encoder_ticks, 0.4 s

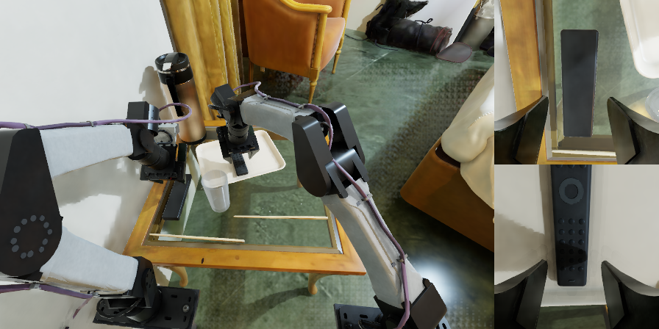R joints 41 143 128 -49 9 18, 434 103 47, 43 16 -89, 35 -94 0, 60. L joints 6 81 46 -26 2 4, 304 281 76, 50 2 -86, 4 -100 0, 65. Camera -88 -2 567, 68 11 -73, 10 -99 -5
2511,3680,3505,1489,2154,2253,60,2122,2964,2576,1755,2073,2088,65

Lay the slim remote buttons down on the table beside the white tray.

2512,3690,3443,1572,2154,2257,60,2122,2964,2576,1755,2073,2088,66
